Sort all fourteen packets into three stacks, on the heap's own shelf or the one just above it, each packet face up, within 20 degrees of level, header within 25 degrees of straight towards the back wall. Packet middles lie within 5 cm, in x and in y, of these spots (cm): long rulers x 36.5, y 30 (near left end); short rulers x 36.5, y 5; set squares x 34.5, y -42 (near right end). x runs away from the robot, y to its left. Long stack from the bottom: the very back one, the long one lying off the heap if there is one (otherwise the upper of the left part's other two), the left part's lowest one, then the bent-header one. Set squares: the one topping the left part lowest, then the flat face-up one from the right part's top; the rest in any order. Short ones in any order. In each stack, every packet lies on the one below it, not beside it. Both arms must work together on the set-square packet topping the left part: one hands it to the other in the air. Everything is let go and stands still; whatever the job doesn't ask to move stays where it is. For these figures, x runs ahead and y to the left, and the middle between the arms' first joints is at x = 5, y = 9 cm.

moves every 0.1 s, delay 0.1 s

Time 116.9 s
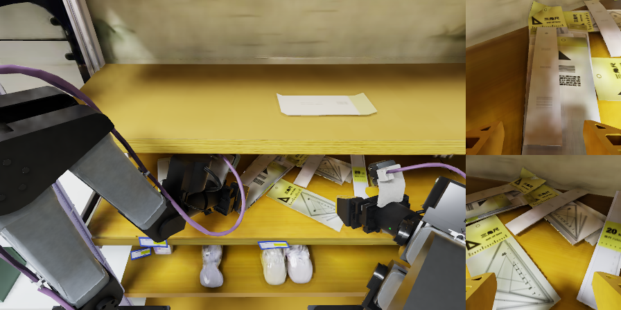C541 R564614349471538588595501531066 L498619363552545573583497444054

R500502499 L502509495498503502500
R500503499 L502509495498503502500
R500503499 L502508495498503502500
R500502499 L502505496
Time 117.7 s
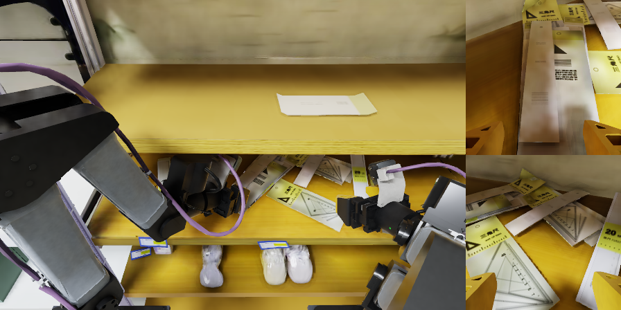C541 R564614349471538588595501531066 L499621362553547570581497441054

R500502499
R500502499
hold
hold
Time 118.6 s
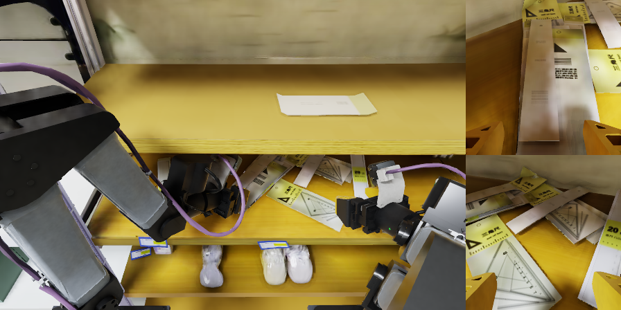C541 R564615348470539587595502531066 L499622362553548570581497441054

L507500511
L508499513498501501500
L506503511
L506505511497501502500
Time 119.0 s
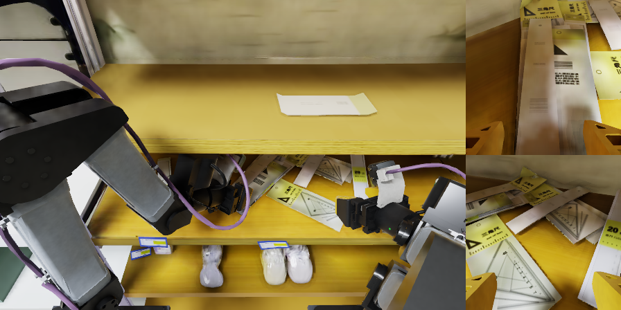C541 R564615348471539587595502531066 L501623364553550569580497441054

L503506508
L501505506
L500505505
L500504505
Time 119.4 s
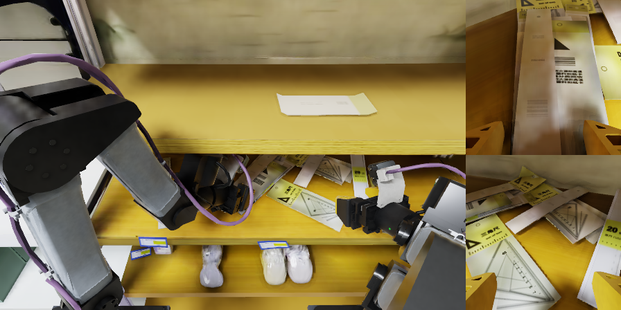C541 R564615348471539587595502531066 L502626365552554566580497440054

L501502506502500498500
L501498506503500498500
L500498506
L499498504
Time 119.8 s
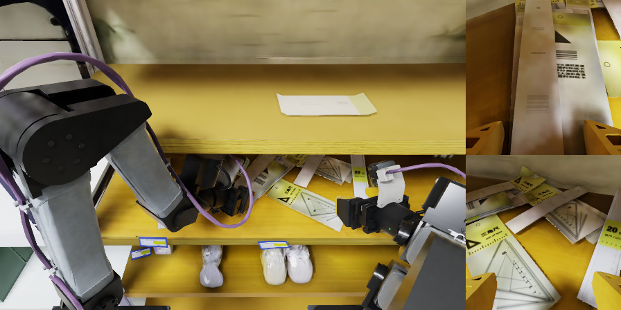C541 R564615348471539587595502531066 L502628366552553566580497440054

L499499504
L499498504
L499498504
L499499504
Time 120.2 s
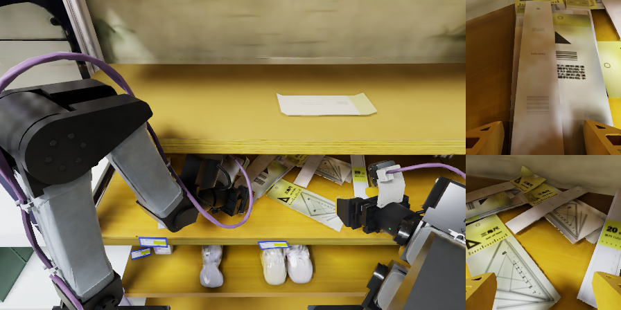C541 R564615348471539587595502531066 L502628366553553566580497440054

L499499503
L499499502
hold
hold
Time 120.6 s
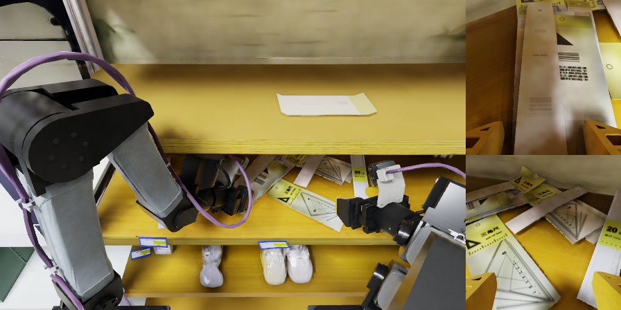C541 R564615348471539587595502531066 L502628367553552567580497440054

L500498501
L500497501
L500498501
L500498501
L500497501
L501497501
L501498501500500499474
L501498501500500499474
L500498500500500500486
L501498500500500500494
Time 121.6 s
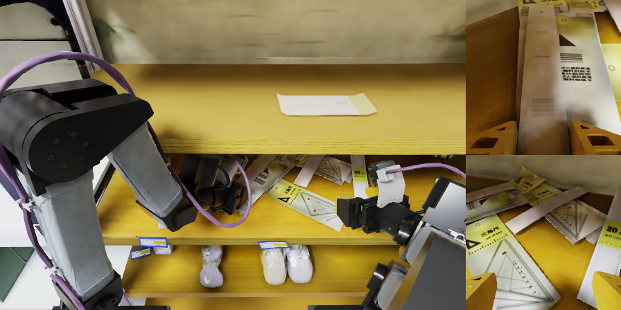C541 R564615348471539587595502531066 L502628367552552567580497440034

L501498500500500500494
L501498499500501500494
L501498499500501500504
hold
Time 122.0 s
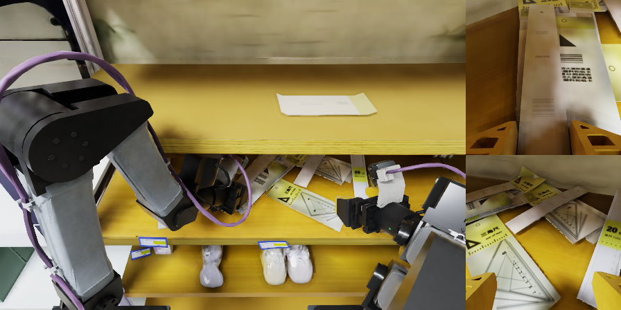C541 R564615348471539587595502531066 L502628367552552567580497440034

L500493498502500498500
L498487497504500496500
L498482496506500495500
L497480494507500494500
L497485495506500495500
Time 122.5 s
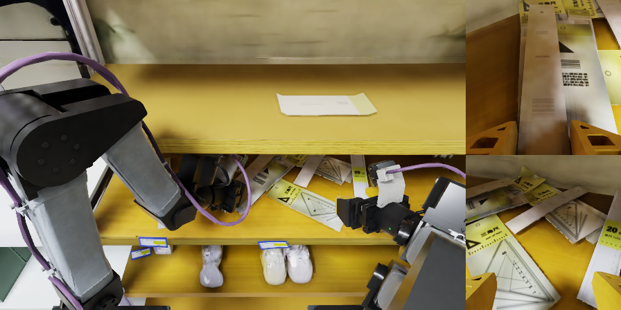C541 R564615348471539587595502531066 L502625367553550568580497440034

L499488497505500496500
L500491499504500496500
L500492499504500496500
L500492499504500496500
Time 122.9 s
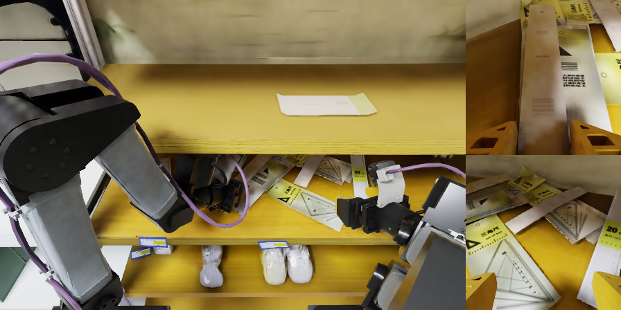C541 R564615348471539587595502531066 L501624366554549569580497440034

L500493498504500497500
L500494499503500497500
L501494500502500498500
L501495500
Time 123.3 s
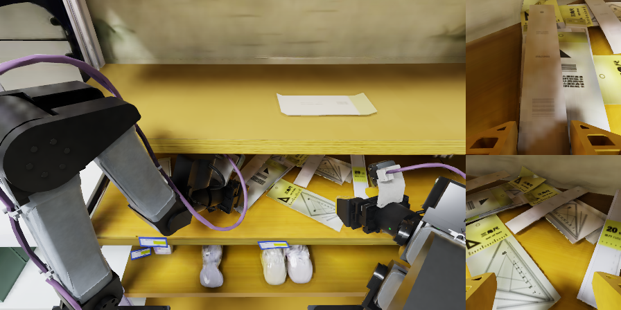C541 R564615348471539587595502531066 L501623366554546570580497440034

L501497500
hold
hold
L500502499
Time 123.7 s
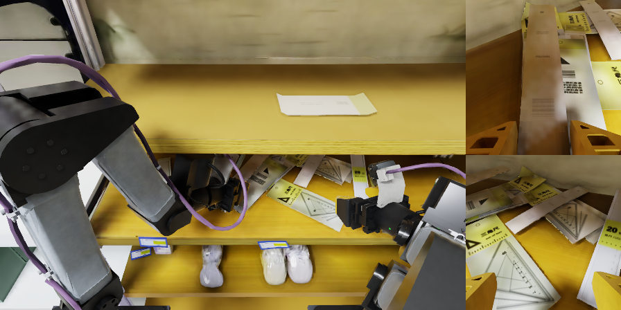C541 R564615348471539587595502531066 L501621366555544571580497440034

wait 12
R495498502498504507500 L500499496501500499500
R489496503496507514500 L500497493501500498500
R486496504493510520500 L500493489503499496500
R486502503490513525500 L502486490505499494500
R488508501487516528500 L503480488507499491500
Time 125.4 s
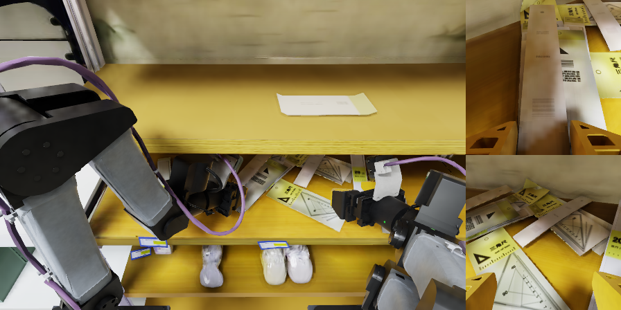C541 R560611350470536589595508529066 L500623363555546570579496439034

R489511501485517529500 L502476488508497489500
R490513500485518529500 L501472484507496486500
R491515500485518530500 L500468482507495483500
R491513500486518529500 L501467483504495480500
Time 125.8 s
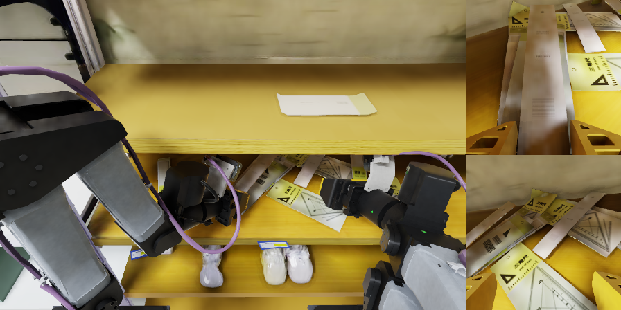C541 R554608352470535589593531519066 L501619356560539569578491438034

R492513500487519529500 L502469486500494477500
R492512500487519529500 L505474493494494477500
R493511500488519529500 L508479497489494477500
R495512499488520528500 L509485499486495478500
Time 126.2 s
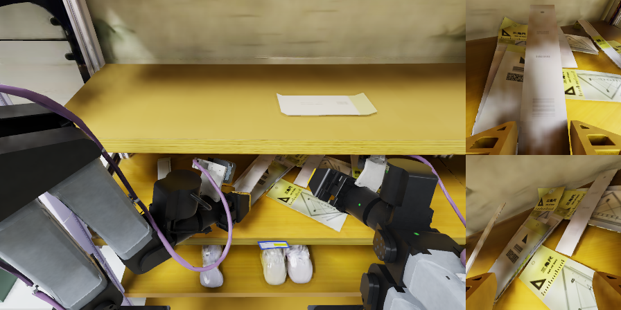C541 R548607352470535588583555506066 L503613350566530569576474440034

R495511499489520527500 L511491499483496480500
R495510498489520527500 L512495497481497480500
R496510498490520526500 L515494494480498479500
R497508498490520526500 L516493492480499478500
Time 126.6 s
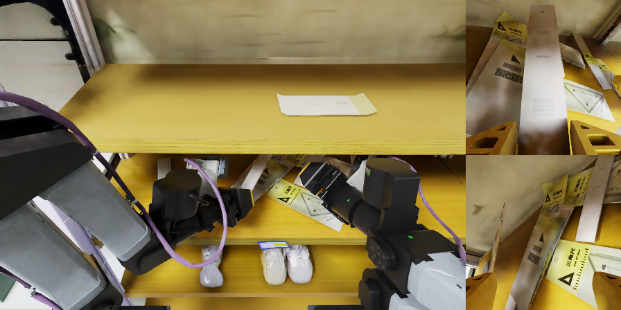C541 R542607352470536589567574492066 L504612348568528568571451450034

R497507497490520526500 L516492490481500478500
R496504497490520526500 L515492490481500478500
R495500497490520526500 L514491490481500478500
R494498498490521525500 L514489491481500477500
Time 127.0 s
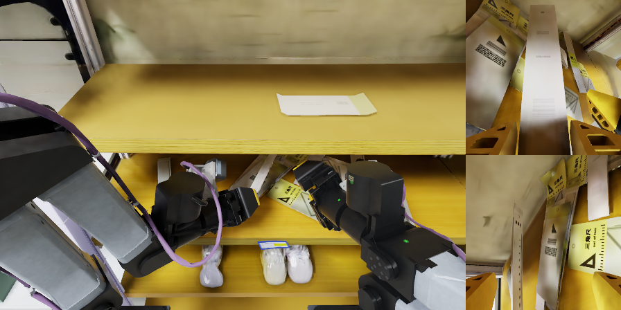C541 R536607350471536589546586479066 L507612345572528563560429463034

R494496499491521525500 L513488491482501477500
R492501499490521524500 L513488492482501478500
R491504499490521524500 L513489493481501479500
R498503501493518518500 L513490493480502479500
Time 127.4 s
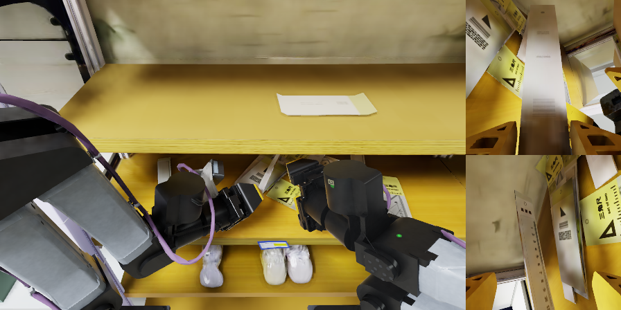C541 R529606348472539588522591466066 L510609343577524559544413478034

R505499504498515512500 L514489494479502479500
R509495506501512508500 L514487494479502479500
R508494505502509505500 L514486495479502479500
R506495505502507504500 L515484495480502479500
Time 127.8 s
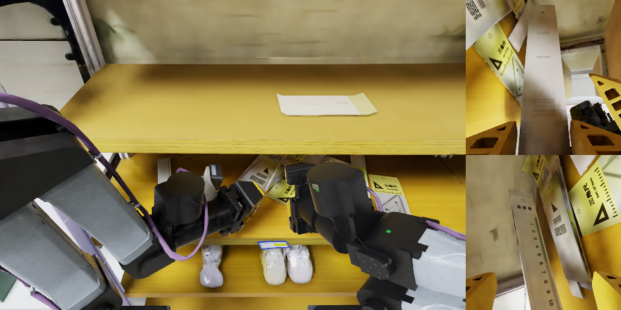C541 R528608348476542588510591459066 L512608340581522555527404498034

R505495504502506503500 L515483495482502479500
R504496504502504502500 L513484497487501483500
R502498502 L513485497487501484500
L512485497486501484500
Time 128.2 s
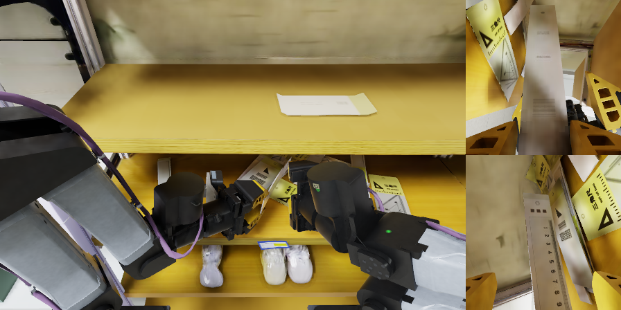C541 R530606349479540589505592460066 L514607338584518551511402517034

L511486498489501487500
L511487497486502486500
L511487496483502485500
L511487497488502487500
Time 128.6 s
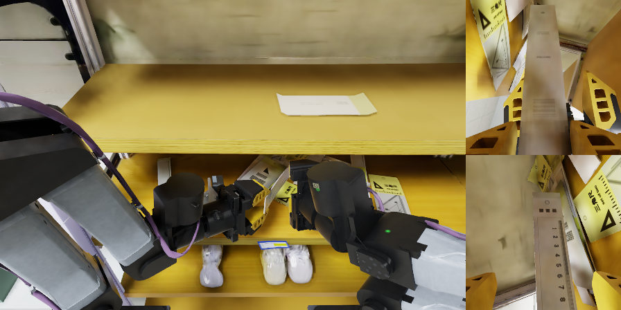C541 R530606349480539590505592461066 L515606337585516549500405532034

L510487499493501490500
L509487501498501493500
L508488502501501495500
L508489502502501496500
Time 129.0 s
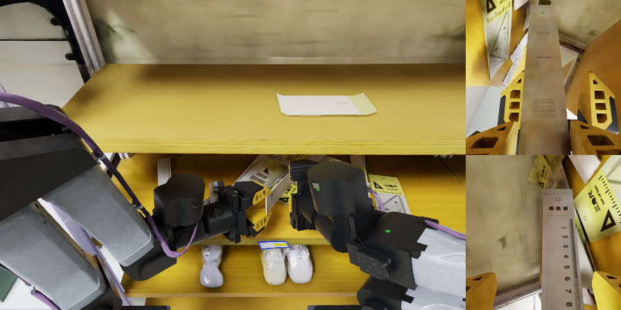C541 R530606349480539590505592461067 L516605336586516548494409541034

L508489502503501496500
L506490502503501497500
L504495501
hold
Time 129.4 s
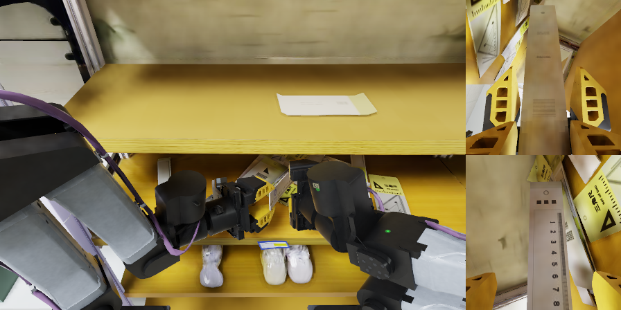C541 R530606349480539590505592461067 L518602336587512547491409540034

hold
hold
hold
hold
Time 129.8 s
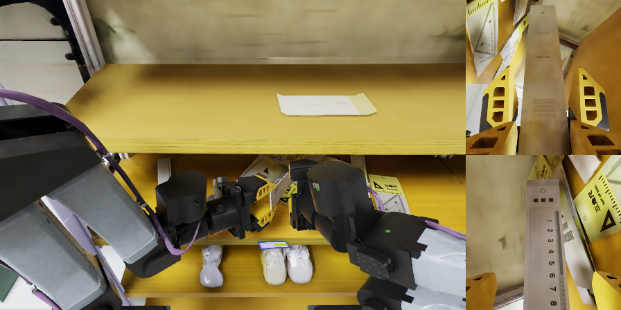C541 R530606349480539590505592461067 L518602336587511547491408539034

hold
R500501500500502498500
R500502501501504497500
R500501502502507496500
R502498503503510497500
R501494505504509500500
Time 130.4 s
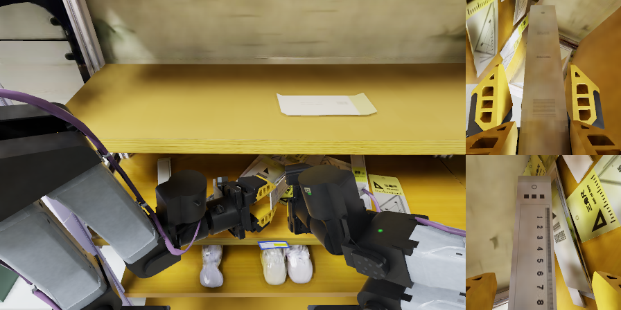C541 R529609348483542589510591459067 L518602336587511547491408539034

R500492507504508503500
R500492508504507504500
R497493507504505504500
R495493507503504503500
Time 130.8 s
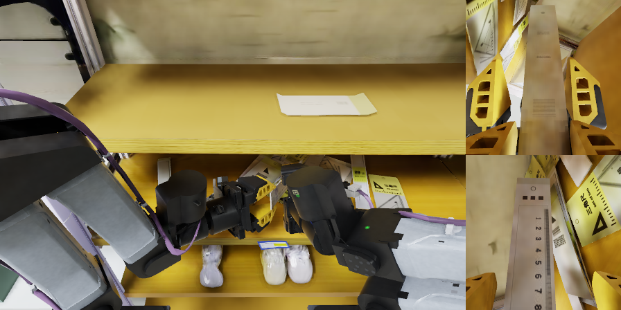C541 R528609349488542590510591459067 L518602336587511547491408539034

R495493506503503503500
R497492505503503504500
R500494503503503504500
R501494502503503503500
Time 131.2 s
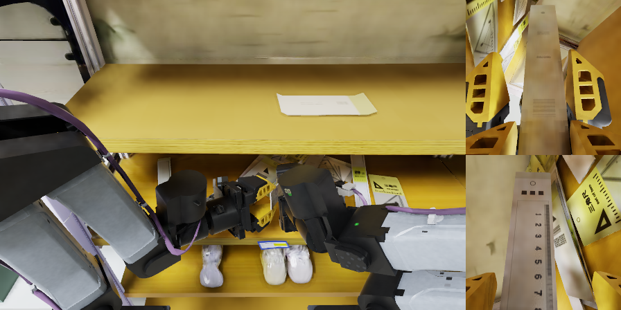C541 R526610351488542590510591459067 L518602336587511547491408539034

R502495501502503503500
R502497501501503502500
R502497501501503502500
R502498501501502501460
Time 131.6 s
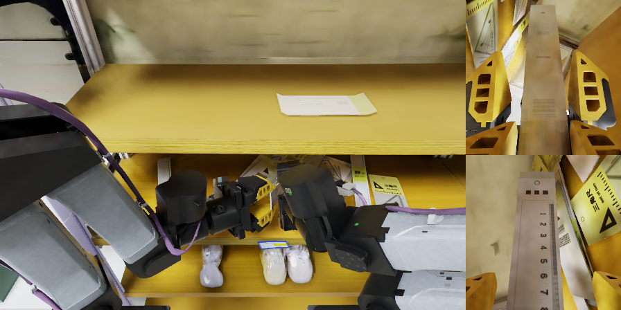C541 R526609351489540591508591460067 L518602336587511547491408539034

R501498501501501501460
R501498500501501501478
R500500500500500500493
R500500500500500500493
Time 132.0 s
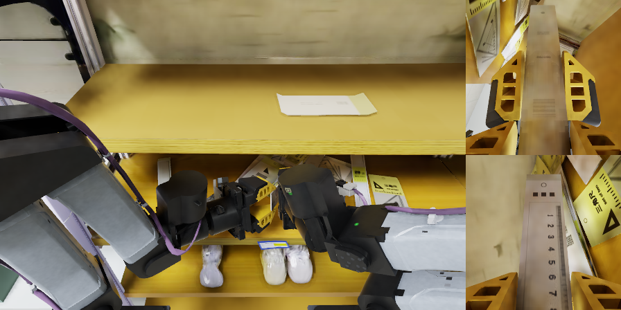C541 R526608351490539591507592461034 L518603336588512547492408539034

R500501500500500500493
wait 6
L499499501500500499522
L499499500500500499522
L499499500500500500514
hold
